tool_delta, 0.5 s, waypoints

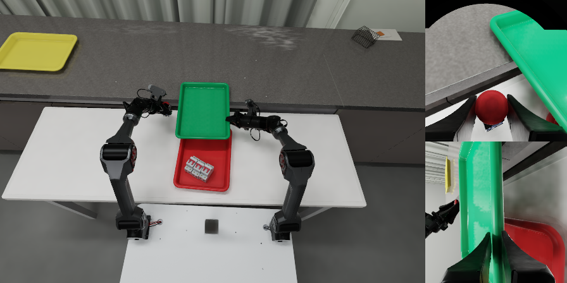R 98 882 609, -81 44 39, 48 88 -1, 11. L -214 878 688, 32 68 66, 89 2 -45, 37. Camera 1001, 2 87 48, 100 -2 0

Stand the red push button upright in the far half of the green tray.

R501501499500500500489 L514499490502501502463
